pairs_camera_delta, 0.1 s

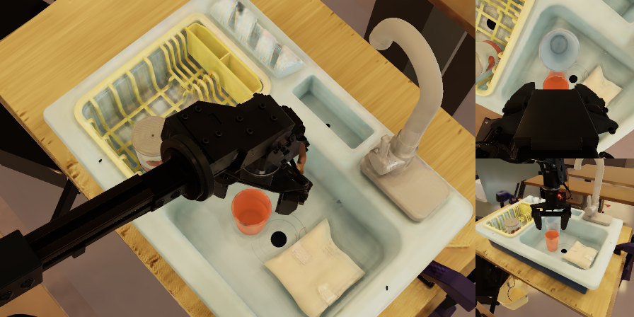R 15 33 658, -4 37 93, 96 26 -6, 51. Camera 733, 0 -37 -93

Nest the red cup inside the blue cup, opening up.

position x=-2 y=+9 z=+6 rotation rx=+0.3 ry=+0.8 rz=-1.4 grip=+1
